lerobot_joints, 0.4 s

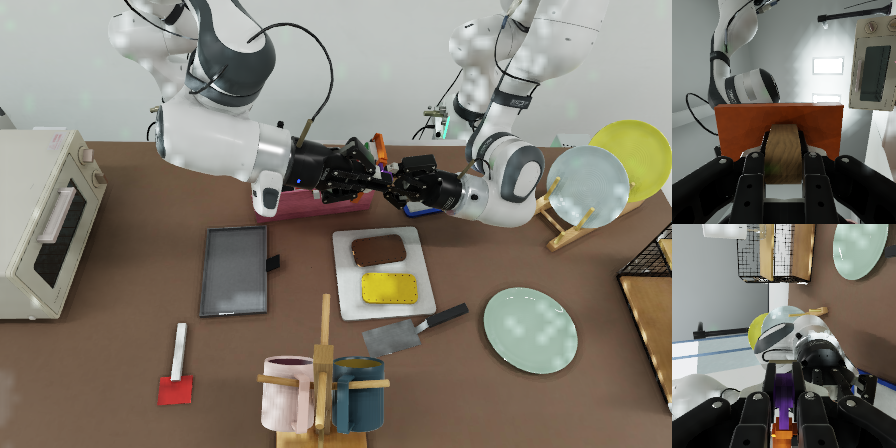R joints 12 14 14 -99 73 120 -15, 557 70 326, -6 93 -36, 3 -36 -93, 14. L joints 16 16 -29 -135 -106 83 -117, 481 75 261, 6 -92 38, 6 -38 -92, 25. Camera 1059 -28 894, -59 3 -81, 2 100 3
{"right_j1.pos": 11.9, "right_j2.pos": 14.0, "right_j3.pos": 14.2, "right_j4.pos": -99.0, "right_j5.pos": 72.7, "right_j6.pos": 119.5, "right_j7.pos": -14.9, "right_grip.pos": 16, "left_j1.pos": 15.8, "left_j2.pos": 16.2, "left_j3.pos": -29.3, "left_j4.pos": -134.5, "left_j5.pos": -106.5, "left_j6.pos": 82.5, "left_j7.pos": -116.7, "left_grip.pos": 28}

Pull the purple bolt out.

{"right_j1.pos": 12.0, "right_j2.pos": 13.6, "right_j3.pos": 14.3, "right_j4.pos": -99.2, "right_j5.pos": 72.0, "right_j6.pos": 119.6, "right_j7.pos": -14.1, "right_grip.pos": 62, "left_j1.pos": 15.8, "left_j2.pos": 16.2, "left_j3.pos": -29.4, "left_j4.pos": -134.5, "left_j5.pos": -106.5, "left_j6.pos": 82.5, "left_j7.pos": -116.8, "left_grip.pos": 0}
